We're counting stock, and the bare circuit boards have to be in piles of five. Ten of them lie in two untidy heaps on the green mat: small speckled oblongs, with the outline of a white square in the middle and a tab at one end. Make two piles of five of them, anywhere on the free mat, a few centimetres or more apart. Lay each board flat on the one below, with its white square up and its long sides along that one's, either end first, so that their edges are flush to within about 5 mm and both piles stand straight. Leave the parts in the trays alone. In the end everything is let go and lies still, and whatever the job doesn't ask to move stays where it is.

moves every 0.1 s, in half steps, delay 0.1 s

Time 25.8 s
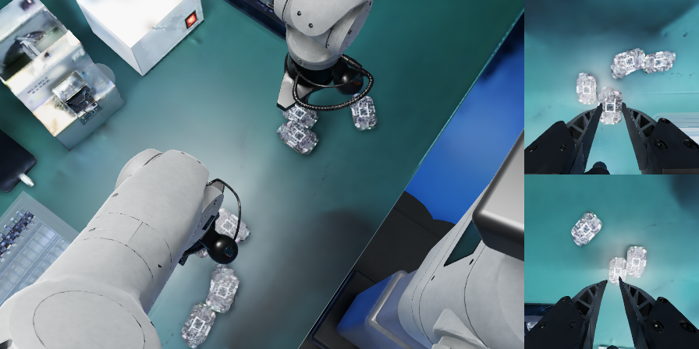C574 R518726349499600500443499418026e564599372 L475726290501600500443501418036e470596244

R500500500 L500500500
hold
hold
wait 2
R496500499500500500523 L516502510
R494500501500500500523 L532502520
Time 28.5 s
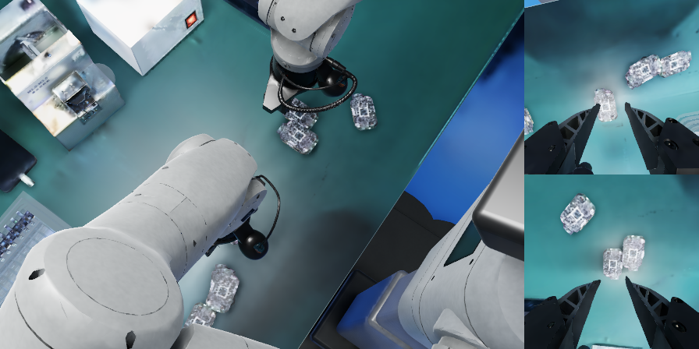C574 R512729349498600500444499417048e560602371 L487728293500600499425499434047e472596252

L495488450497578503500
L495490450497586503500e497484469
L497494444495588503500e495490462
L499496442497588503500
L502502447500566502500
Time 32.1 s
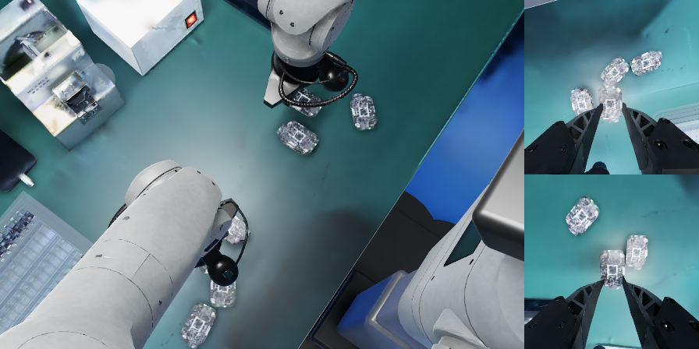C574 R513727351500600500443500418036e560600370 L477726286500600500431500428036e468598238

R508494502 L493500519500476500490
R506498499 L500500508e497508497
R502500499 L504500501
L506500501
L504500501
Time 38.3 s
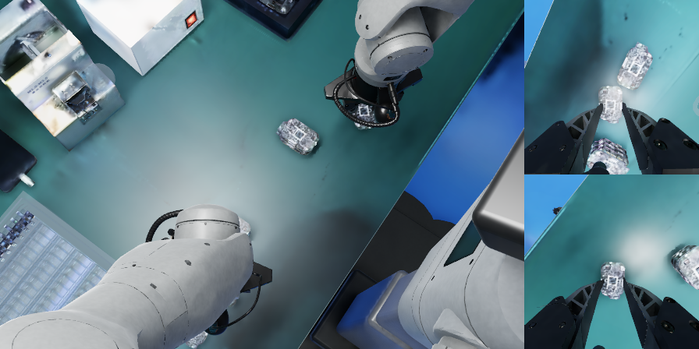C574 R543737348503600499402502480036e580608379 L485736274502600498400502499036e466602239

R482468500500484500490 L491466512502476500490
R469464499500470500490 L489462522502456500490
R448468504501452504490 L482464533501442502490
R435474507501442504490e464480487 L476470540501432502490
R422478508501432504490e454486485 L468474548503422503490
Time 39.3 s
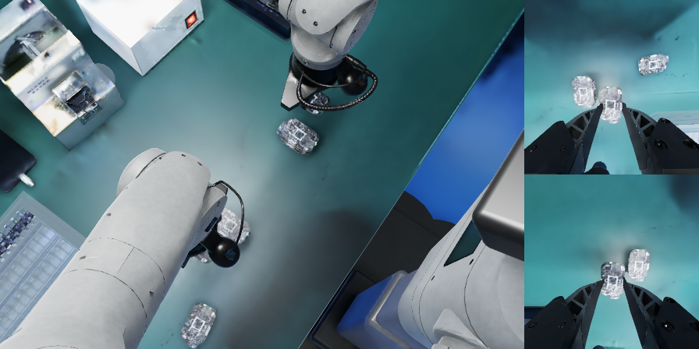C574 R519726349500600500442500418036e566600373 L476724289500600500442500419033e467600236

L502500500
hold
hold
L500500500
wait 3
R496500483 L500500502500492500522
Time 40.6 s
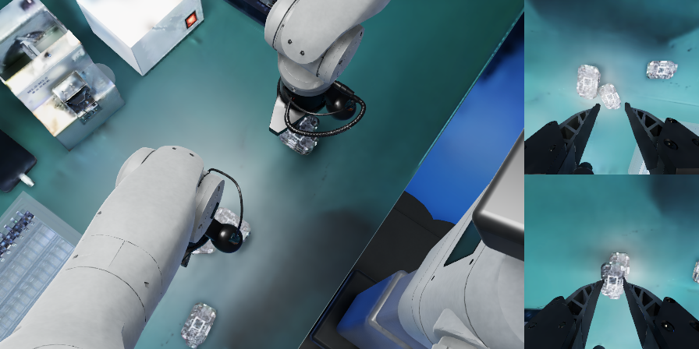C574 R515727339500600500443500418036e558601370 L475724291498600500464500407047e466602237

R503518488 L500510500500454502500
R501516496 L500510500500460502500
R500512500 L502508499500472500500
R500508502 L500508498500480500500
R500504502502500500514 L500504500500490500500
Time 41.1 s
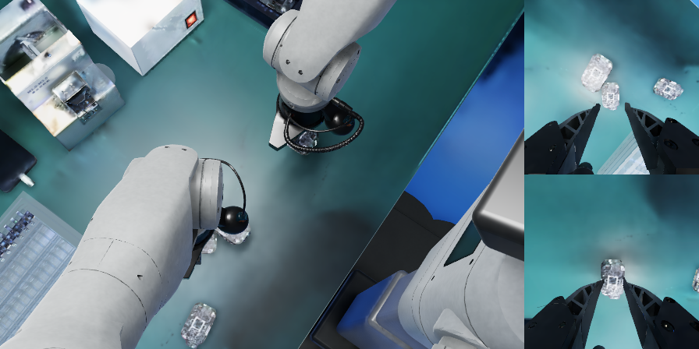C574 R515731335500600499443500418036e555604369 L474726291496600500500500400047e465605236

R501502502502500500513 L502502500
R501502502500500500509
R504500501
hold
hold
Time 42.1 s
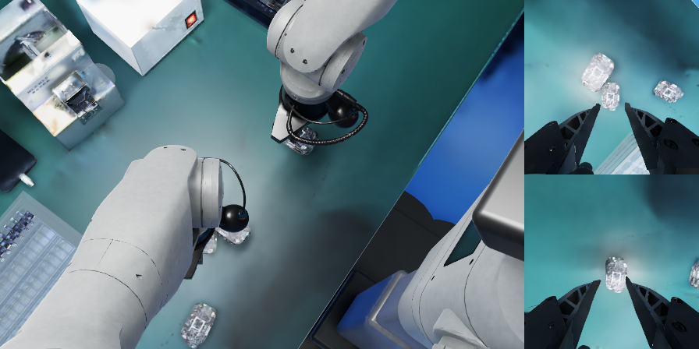C574 R517726338500600500442500419048e560601370 L475726291496600500501500400047e465605236

R549462561500510500500 L496500499
R564466577500512500500
R570466584502516500500
R574470587500516500500
R572474587500514500500e638518508
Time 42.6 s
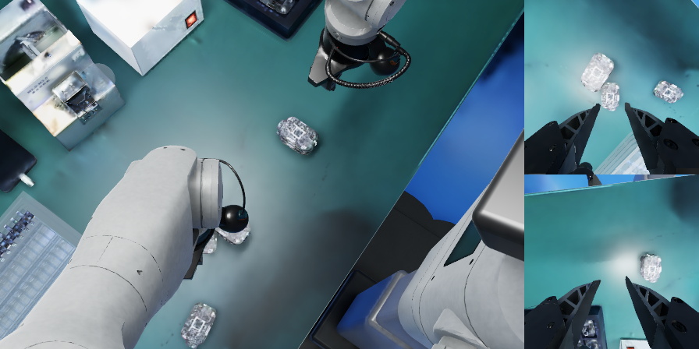C574 R532717356501600500434500425048e584595374 L474726291496600500501500400047e465604237

R556480569500512502500e613524502
R536486548500508502500 Le506488510
R516492526 Le506488510
R504498511
hold
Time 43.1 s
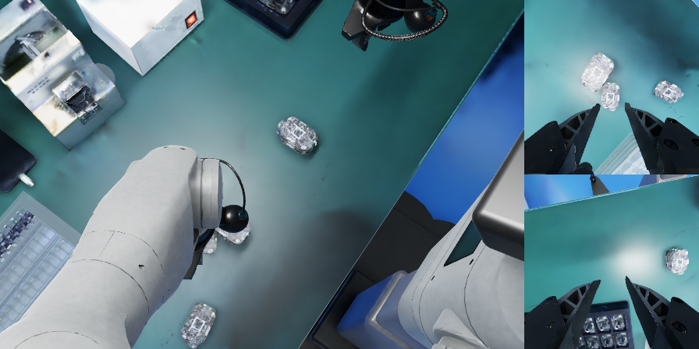C574 R543713369500600500429500429048e604597375 L474726291496600500501500400047e466603239

hold
L500518500503500497500
L498536500506500493500
L499542494503500495500
L499540494
L501530496
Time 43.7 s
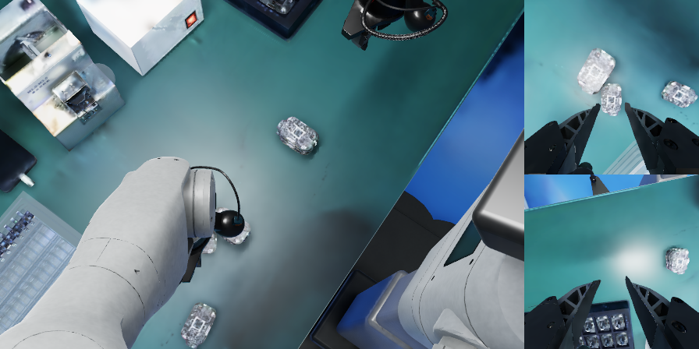C574 R543713369500600500429500429048e604598375 L474732292499600503501503400047e465606239

L502522499
L502514500e505494522
L502510500e507488522
L498502500500500500479
L498500500500500500479
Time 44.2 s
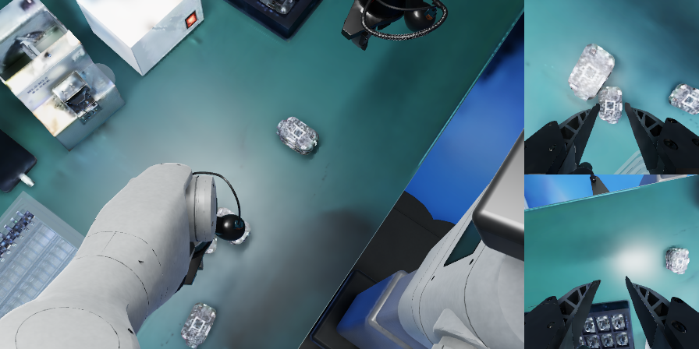C574 R543713369500600500429500429048e604598375 L474737291499600502500502400038e465608242

L500500500500500500489
L500500500500500500491
L500500500500500500491
L500500500500500500491
L500486500
L500472500
L502454499500516500490
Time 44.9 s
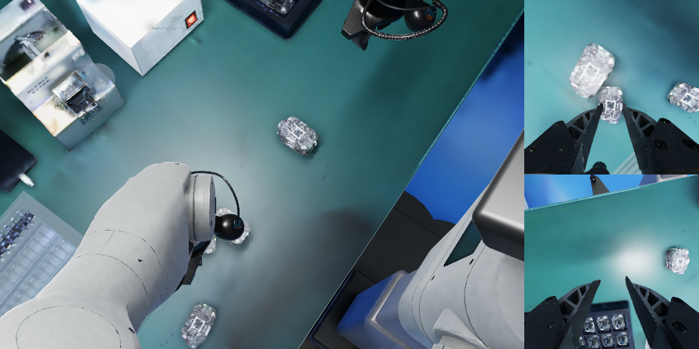C574 R543713369500600500429500429048e604598375 L474735291499600502500502400036e466606242

L502442499500532500490
L499436498498556501490
L501434496498574501490
L501472494500564502490
L503510495500548502490
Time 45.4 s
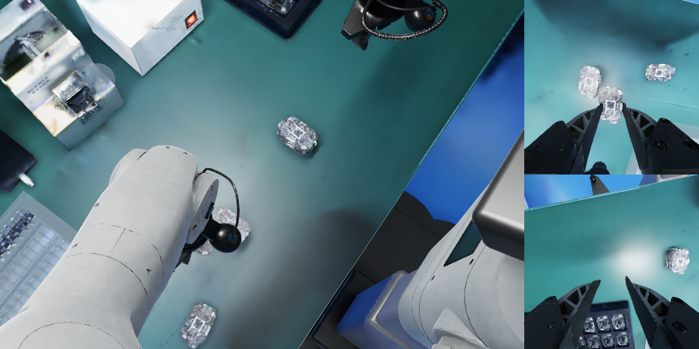C574 R543713369500600500429500429048e604598375 L475722291501600501457501410036e469596240

L508518492496524501490
L505508495498506500490
Le497506495
hold
hold
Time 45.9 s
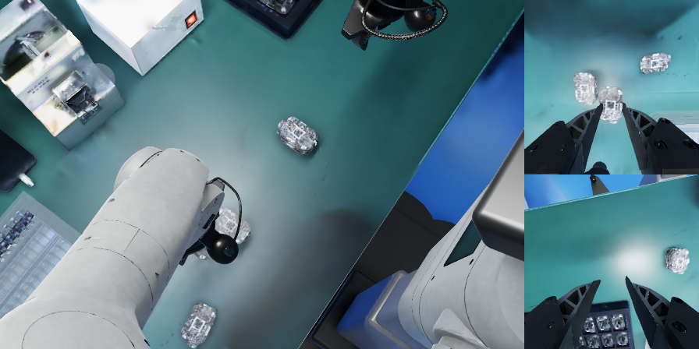C574 R543713369500600500429500429048e604598375 L475723290500600500443500418036e469595241

hold
hold
L516500512
L532498522
L548506530
L556514532
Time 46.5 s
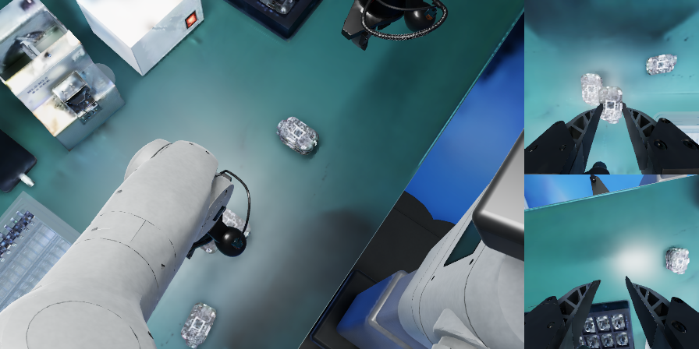C574 R543713369500600500429500429048e604598375 L479723293500600501444500417036e469596243

L544520523
L530522513
L513520505
L508516502
L501512502
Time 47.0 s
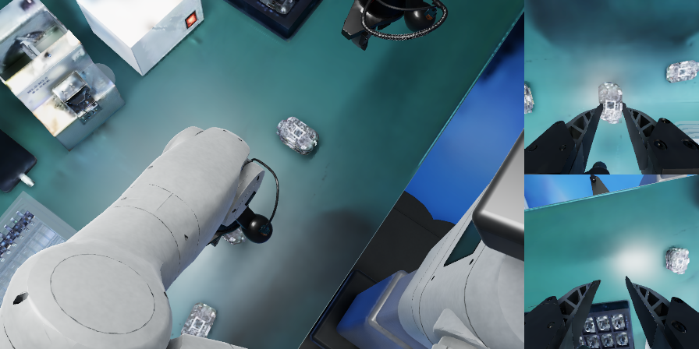C574 R543713369500600500429500429048e604598375 L486728297500600500443500418036e470600251

L500508500
L500504500500502500514
L500502500500502500513
L500502500500500500508
hold
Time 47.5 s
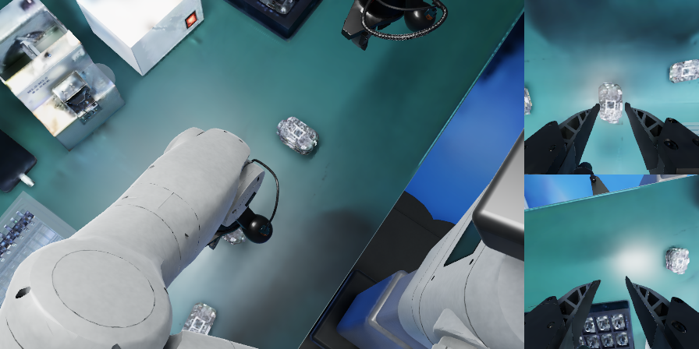C574 R543713369500600500429500429048e604598375 L486729297500600500443500418047e470600251

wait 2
L499488496500502500500
L498476491500504500500
L491474469500524500500
L483478449500544502500
L479488433500560502500
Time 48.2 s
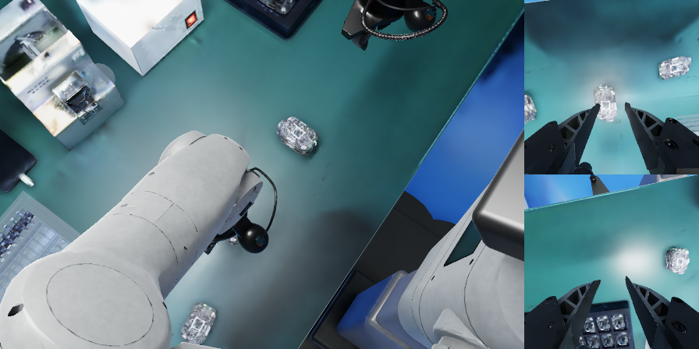C574 R543713369500600500429500429048e604598375 L485725291500600500429500430047e470597246

L478494429500574500500
L478498421500584500500e490494428
L478500419500592500500e490500420
L479506415499594498500
L475510406498598500500
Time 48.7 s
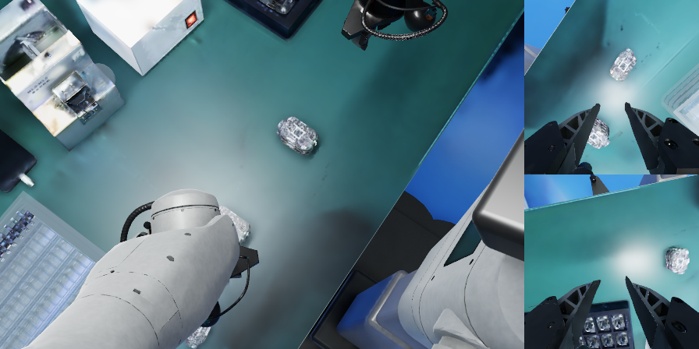C574 R543713369500600500429500429048e604598375 L480725275500600500400500493047e469593233

L478514412498580500500e507484461
L482516420498562500500e506488475
L492510455498528500500
L499502487
hold
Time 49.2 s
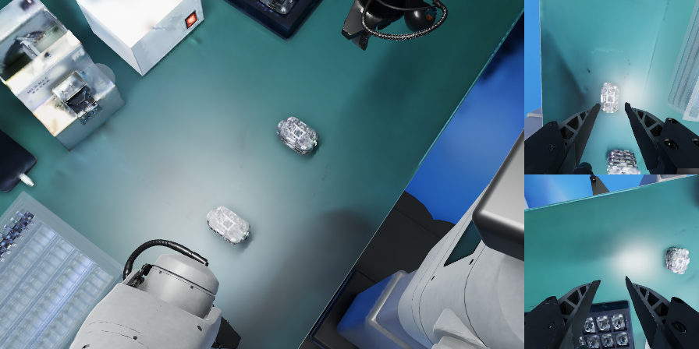C574 R543713369500600500429500429048e604598375 L476728260500600499409501542047e470591227

hold
L502514500
L502530500502500500500
L500534498
L502530499
L500522500
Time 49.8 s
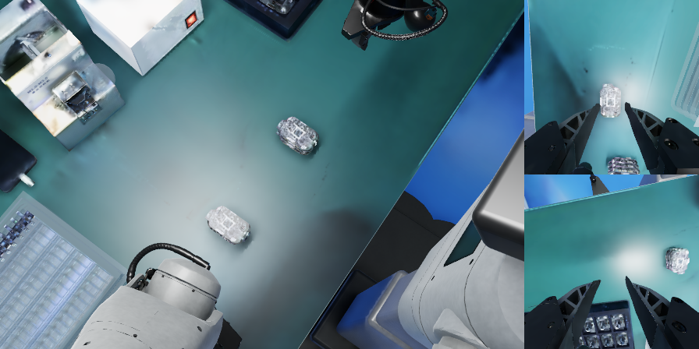C574 R543713369500600500429500429048e604598375 L476734260500600500409500542047e468595228

L502516500
L500510500
L500508502
L498504501502500500479
L500502502502500500479
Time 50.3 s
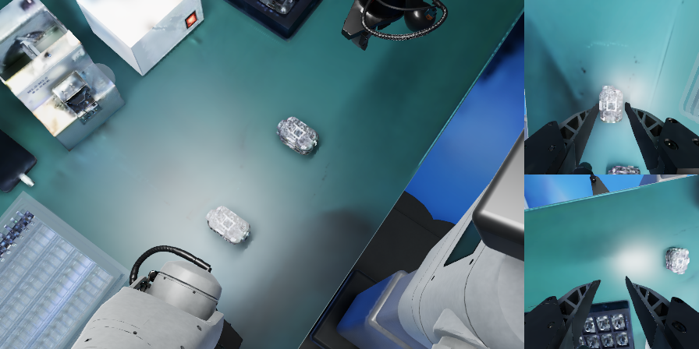C574 R543713369500600500429500429048e604598375 L476737260500600500409500542038e467598229

L500500500500500500489
L500500500500500500491
L500500500500500500491
L500500500500500500491
L500486502
L500474502
L508460520500492500490
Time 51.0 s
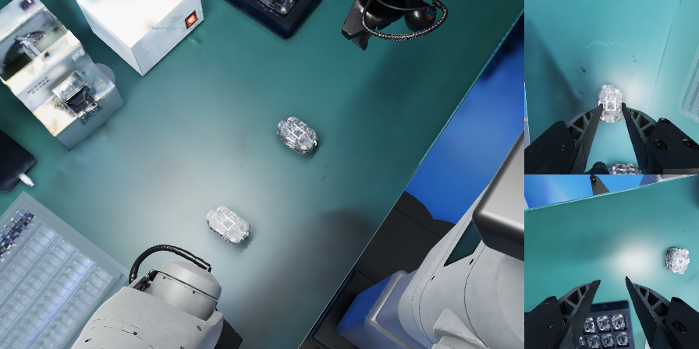C574 R543713369500600500429500429048e604598375 L476735260500600500409500542036e467597229

L514452538500484500490
L526456572502470500490
L532464590502458500490
L546474608502446499490
L547480616502434500490
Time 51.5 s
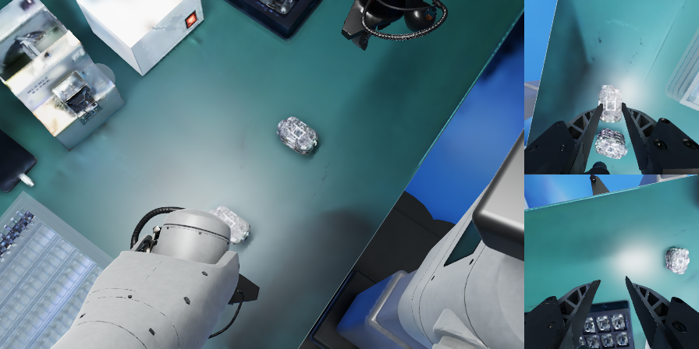C574 R543713369500600500429500429048e604598375 L482725274500600500401500514036e469594232

L553484622500426500490
L554488626500422500490
L556492630500420500490e517530603
L557494631500422500490e522536600
L559500623500434498490
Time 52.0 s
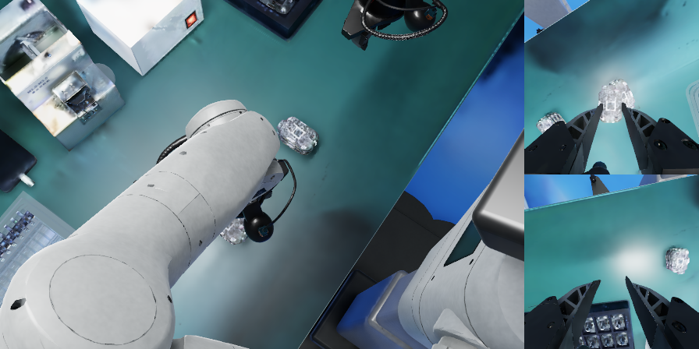C574 R543713369500600500429500429048e604598375 L493721305499600500416500446036e471600253

L554502618500442498490
L544512591500462498490
L533520561500478500490
L516514526498490500490e524506537
L510504509e516492518
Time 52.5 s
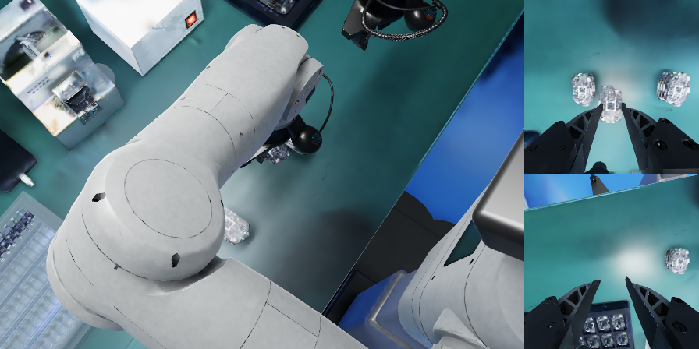C574 R543713369500600500429500429048e604598375 L503723327500600500443500418036e477608270

L495500503
hold
hold
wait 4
L516498512
L529498523
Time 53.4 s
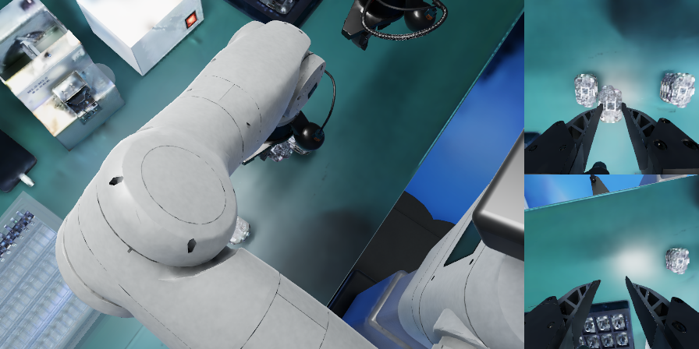C574 R543713369500600500429500429048e604598375 L504723328500600500443500418036e480607273

L544506533
L549514536e542504547
L539520526e540502540
L519520515
L507518506
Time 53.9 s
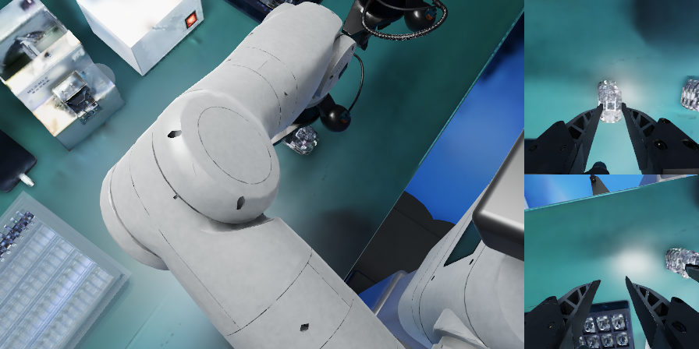C574 R543713369500600500429500429048e604598375 L513726335500600500443500418036e487609281

L506516501
L500512500e512496509
L500508500e514492510
L496502499500502502514
L498502500500500500513
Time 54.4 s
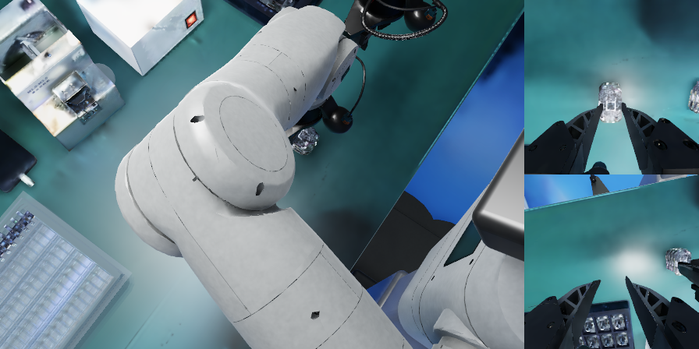C574 R543713369500600500429500429048e604598375 L514729336500600500443500418037e489609283

L498500501500500500508
hold
hold
hold
L500490498
L500478498
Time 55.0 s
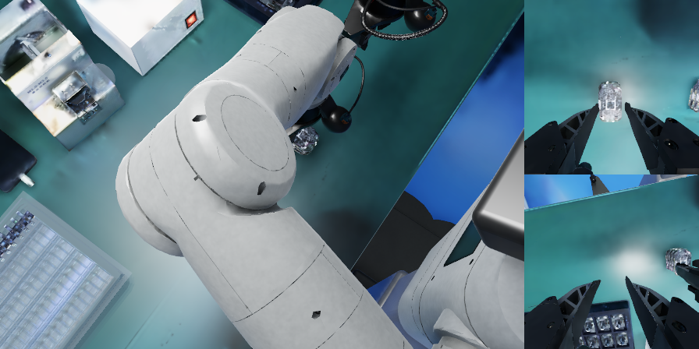C574 R543713369500600500429500429048e604598375 L514729336500600500442500418047e489608283

L493460494
L486450490
L467446476
L453446462
L449460463
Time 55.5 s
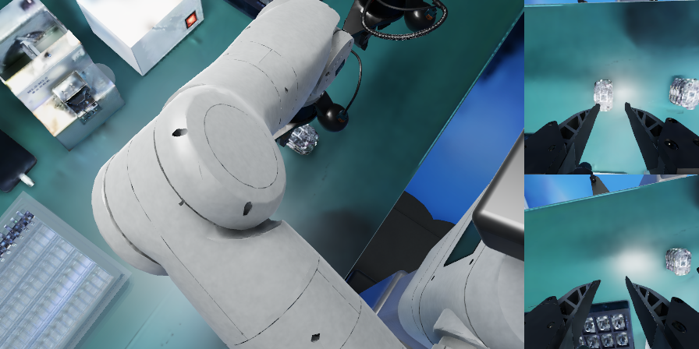C574 R543713369500600500429500429048e604598375 L509717331501600500442500418047e486601277

L454472469
L476488480
L491494494
hold
hold
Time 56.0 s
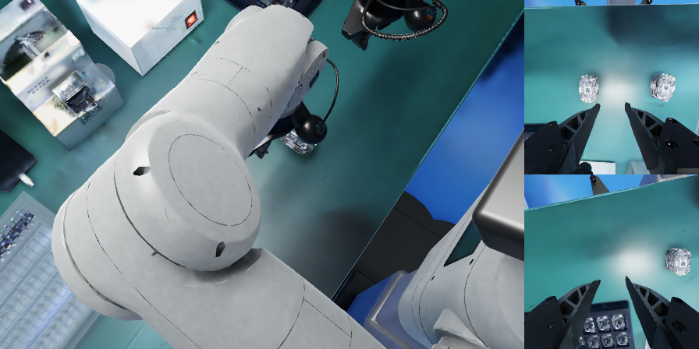C574 R543713369500600500429500429048e604598375 L503714327500600500443500418047e483596271

hold
hold
hold
hold
hold
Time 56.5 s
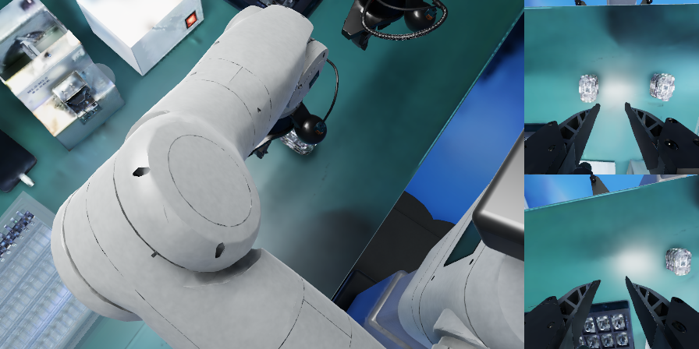C574 R543713369500600500429500429048e604598375 L503714327500600500443500418047e483596271

hold
hold
hold
hold
hold
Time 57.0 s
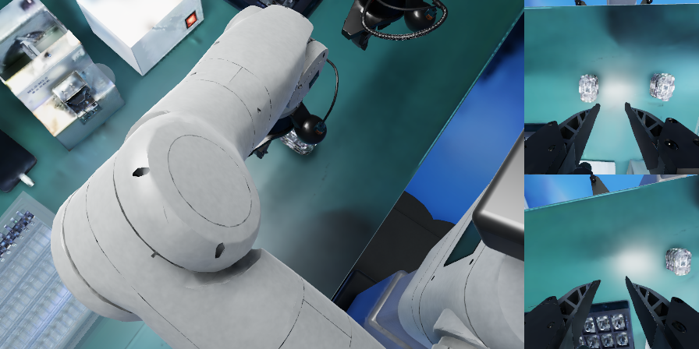C574 R543713369500600500429500429048e604598375 L503714327500600500443500418047e483596271

done
